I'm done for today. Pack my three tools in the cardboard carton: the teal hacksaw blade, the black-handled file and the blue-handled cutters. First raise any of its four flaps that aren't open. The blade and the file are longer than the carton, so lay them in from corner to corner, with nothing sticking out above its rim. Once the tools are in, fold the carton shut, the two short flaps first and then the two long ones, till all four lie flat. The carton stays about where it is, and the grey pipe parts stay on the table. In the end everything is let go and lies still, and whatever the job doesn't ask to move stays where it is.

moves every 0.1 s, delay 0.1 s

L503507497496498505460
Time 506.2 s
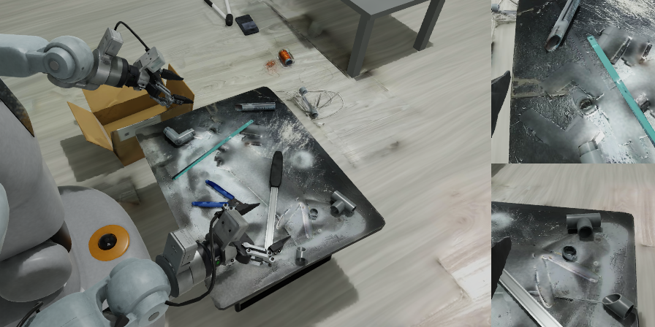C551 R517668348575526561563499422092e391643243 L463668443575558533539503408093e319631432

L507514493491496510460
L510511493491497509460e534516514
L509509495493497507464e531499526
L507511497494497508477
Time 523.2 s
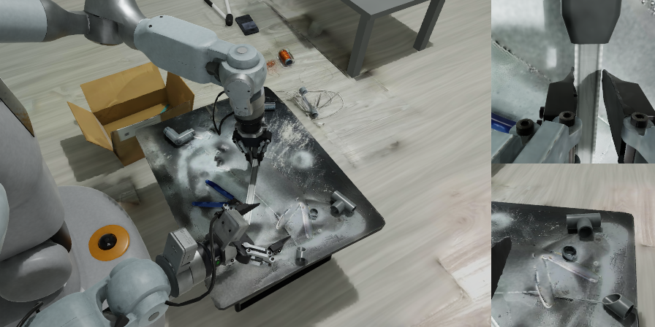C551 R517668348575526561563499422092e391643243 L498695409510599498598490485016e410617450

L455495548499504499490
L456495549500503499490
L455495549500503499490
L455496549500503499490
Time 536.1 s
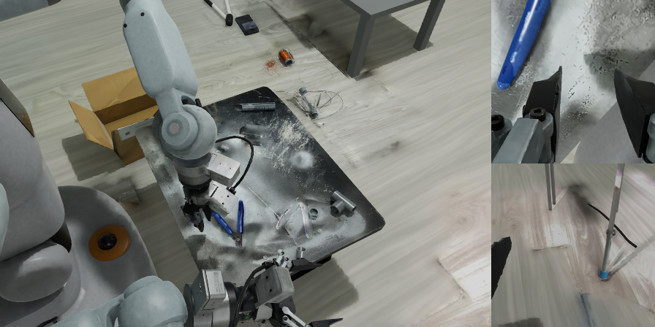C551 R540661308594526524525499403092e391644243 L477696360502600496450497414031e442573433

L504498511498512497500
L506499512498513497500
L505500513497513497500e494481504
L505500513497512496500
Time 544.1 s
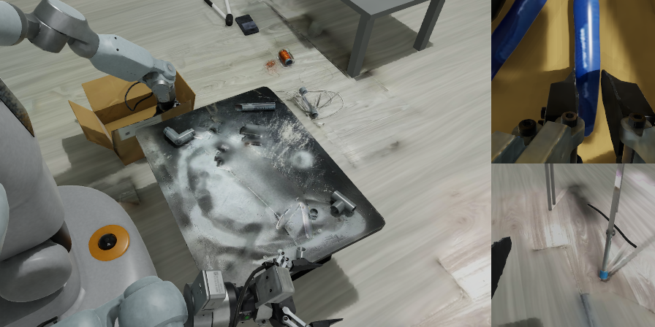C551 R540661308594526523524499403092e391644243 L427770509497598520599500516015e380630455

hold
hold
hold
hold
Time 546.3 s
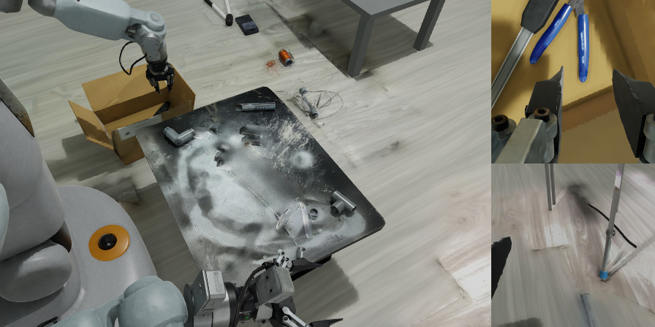C551 R540661308594526523524499403092e391644243 L426723509497598520599500516029e355609465

L503483497
L502494498
hold
hold
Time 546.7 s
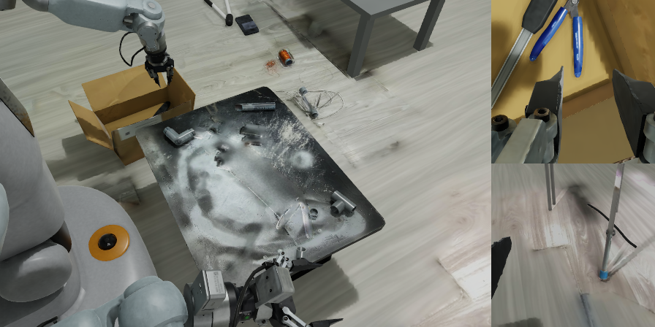C551 R540661308594526523524499403092e391644243 L427721509497598520599499516029e353608465

hold
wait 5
L505500511497493497540
L511501521495486494540
L516499533495481493531
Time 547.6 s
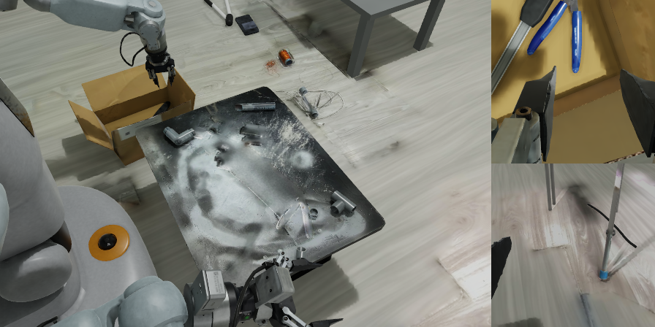C551 R540661308594526523524499403092e391644243 L430721513500599514596496529062e357611464

L517500534494479493512
L515501533494481494500e528525492
L512502531494482495500e531526490
L507523518495487496500
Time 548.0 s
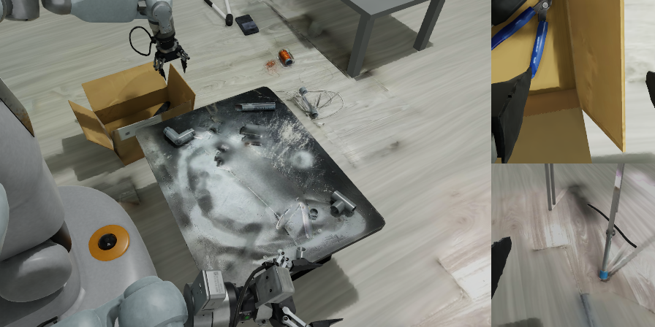C551 R540661308594526523524499403092e391644243 L436721523506600507586492550069e366617463

L501539512498494498500
L490533499
L480519493e486516491
L473504488e465512493
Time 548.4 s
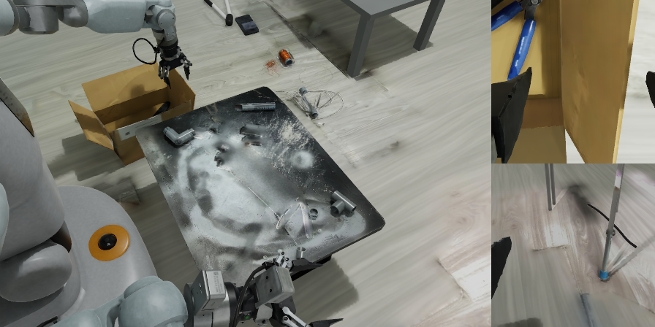C551 R540661308594526523524499403092e391644243 L433733525506600506583491555069e369623460

L474496480
L470497478
L468504475
L468516475e464508487
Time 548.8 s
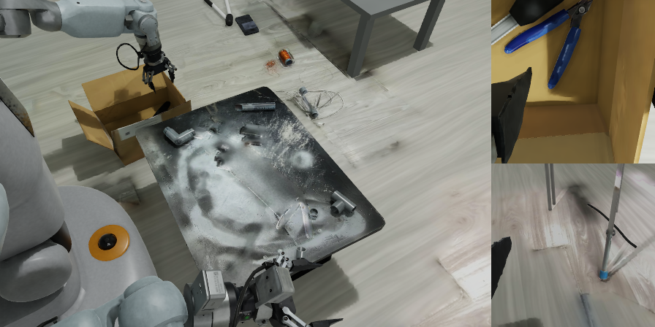C551 R540661308594526523524499403092e391644243 L420734516507600506583491555069e353625457

L470524478e472514483
L478534481
L482538487
L489534493
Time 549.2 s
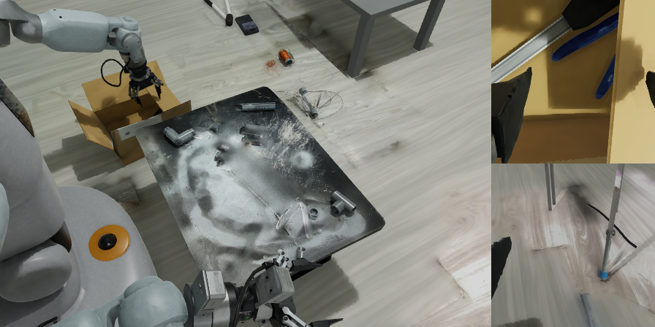C551 R540661308594526523524499403092e391644243 L410747509508600506583490555069e344629451

L490529496e508519488
L492501496e494507492
L491476494
L478464489499500502500
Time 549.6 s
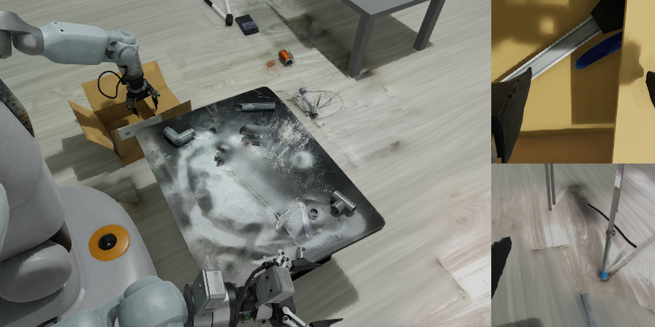C551 R540661308594526523524499403092e391644243 L405748506506600505583492555069e340629449

L467466477498501503500
L461474471497502503500e457475493
L463477472497502503500e462479489
L468479475498501502500
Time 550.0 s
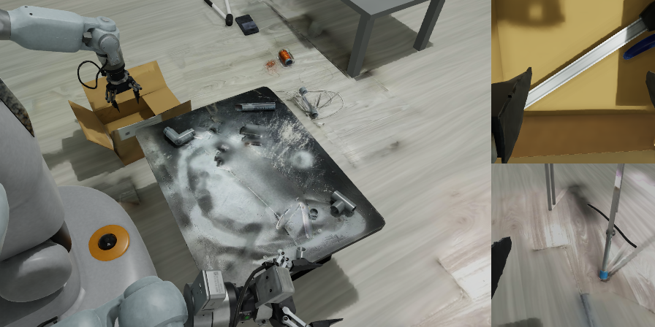C551 R540661308594526523524499403092e391644243 L388736495501600500583499555069e324617448

L470479480499501502500
L474483482499502502500e476486489
L477486483498501502500e478499482
L480488483498500501500
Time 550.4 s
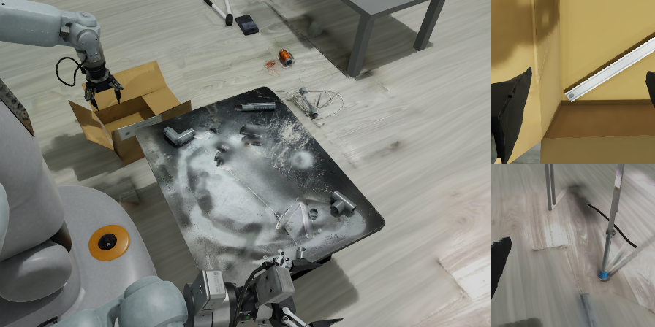C551 R540661308594526523524499403092e391644243 L378730488498600498584503554069e315610444

L480487487499501501500
L479488486499501502500e481503479
L477490485e480510474
L475505481498500501500
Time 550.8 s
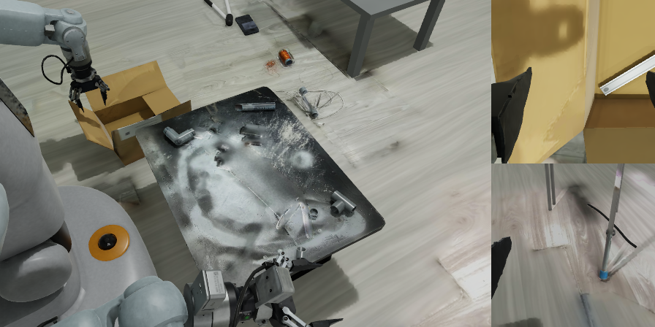C551 R540661308594526523524499403092e391644243 L368726481495600496584506554069e307610436

L470517481498500502500
L482530489e498519486
L495537498e509529492
L510521506
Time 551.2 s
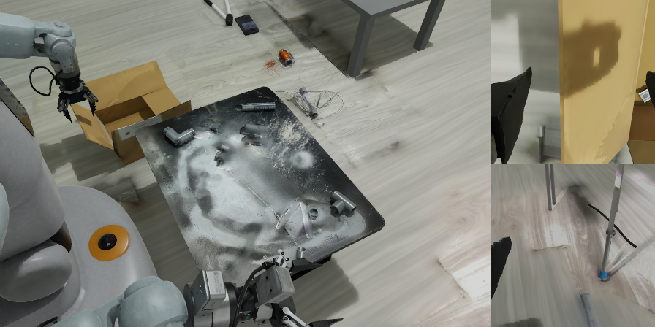C551 R540661308594526523524499403092e391644243 L362736477494600495584508554069e306615432

L514502510
L518490514
L518487513501500498500
L527485517502500497500e510507506
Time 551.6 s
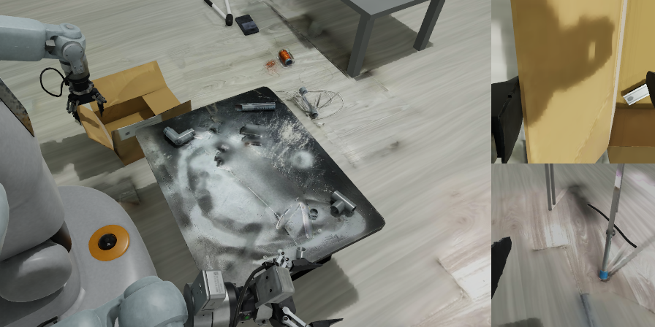C551 R540661308594526523524499403092e391644243 L369733482495600495584507554069e311619435

L535483521503500497500e515510509
L542491525503500495500
L540501525503500495500
L536513525503500495500
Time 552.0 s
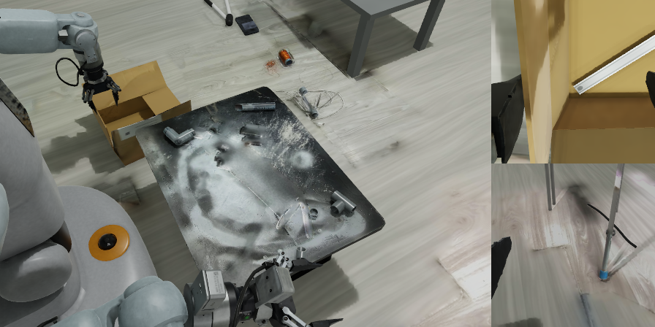C551 R540661308594526523524499403092e391644243 L385731492501600500584499554069e319625438

L535522522503500495500
L526532516502500496500
L521538513502500496500
L510536508502499497500
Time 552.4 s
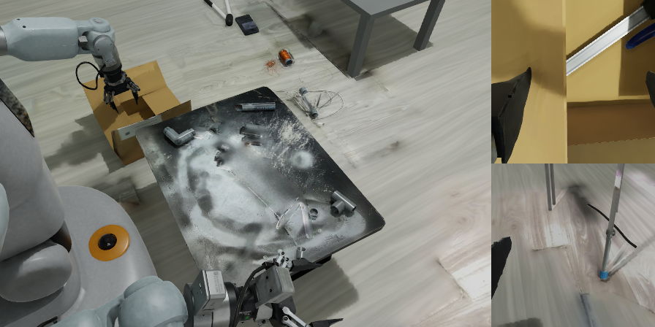C551 R540661308594526523524499403092e391644243 L396743499508600504584491553069e327632439

L504530503501499497500
L500508501
L500488500
L502480503
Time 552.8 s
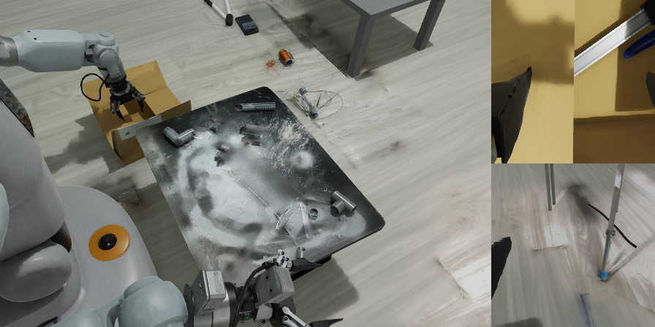C551 R540661308594526523524499403092e391644243 L397745499509599504584490553069e329635438

L502482503
L501490500
L501496501
hold
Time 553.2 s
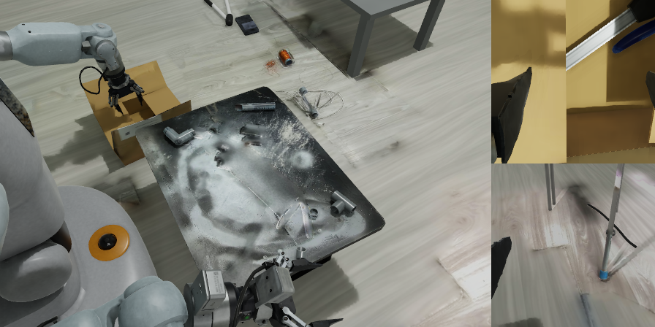C551 R540661308594526523524499403092e391644243 L397742499510599505584490553069e327633439

hold
hold
L508489491501500498460
L516479481501499496460
L527466469501499494460
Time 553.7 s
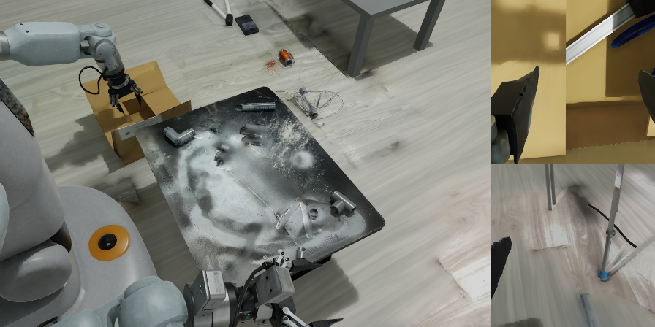C551 R540661308594526523524499403092e391644243 L399738496512599505583487554042e325632437

L532458463501500493460
L538458457501500491470
L540462454501500490483
L538491457500500491500
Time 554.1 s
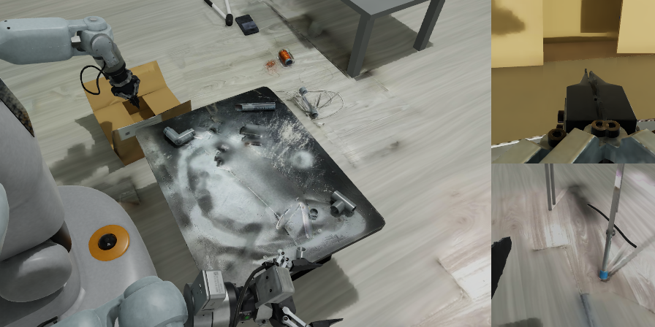C551 R540661308594526523524499403092e391644243 L415722478524597508579476556000e320633432

L535518464500500493500
L522536482500500497500
L512540499e519523490
L496523518e510510497
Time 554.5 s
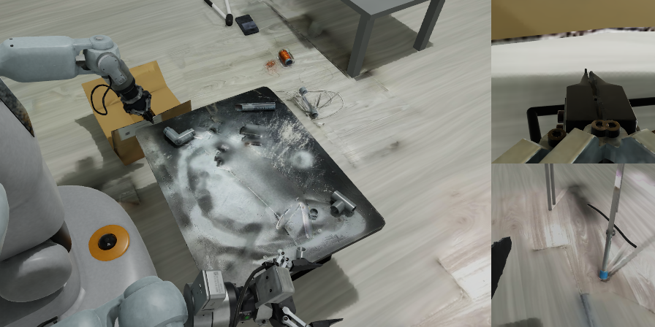C551 R540661308594526523524499403092e391644243 L423734473528596508578472556000e322638429

L486505523
L480496536
L477498538
L474510537
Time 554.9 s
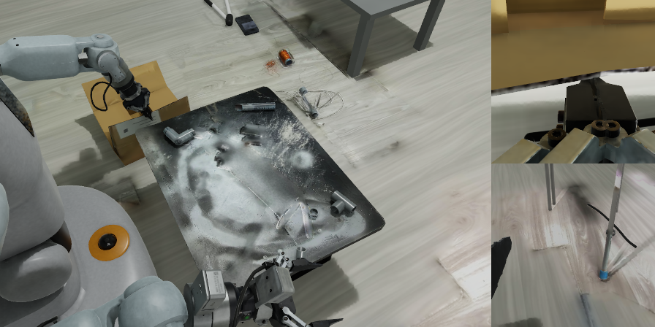C551 R540661308594526523524499403092e391644243 L417734483529596507578472555000e323638430

L475518537
L478530529
L482536524
L487536511
